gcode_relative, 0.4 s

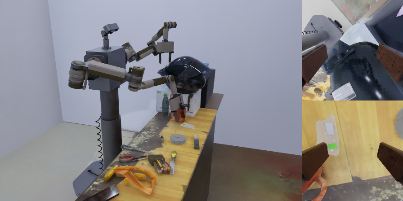R 534 62 84, 26 -6 -96, -22 -98 0, 83. L 289 470 406, -1 0 -100, 69 72 -1, 84. Camera 935 -1682 872, -32 88 -34, 94 34 0

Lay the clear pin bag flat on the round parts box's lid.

T1 G91 G1 X41.9 Y9.4 Z-25.0 A-0.4 B-3.3 C10.6 S83.8
